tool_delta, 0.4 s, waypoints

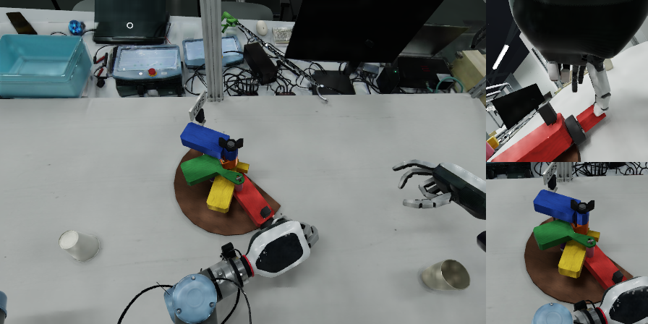R 461 619 299, -98 19 10, 15 24 96, 100, tips -27 81 201, -24 196 199, -52 159 185, -19 106 114, -62 116 85. L 181 772 206, 46 89 7, -83 45 -33, 105, tips -64 -76 185, -60 -196 189, -84 -159 173, -37 -102 119, -80 -117 77. Camera 844, 4 86 50, 100 -5 0

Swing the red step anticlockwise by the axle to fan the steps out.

R500500500500500500505t500500500i500500500m500500500r500500500 L498496502500500500499t500499500i500500500r500500500
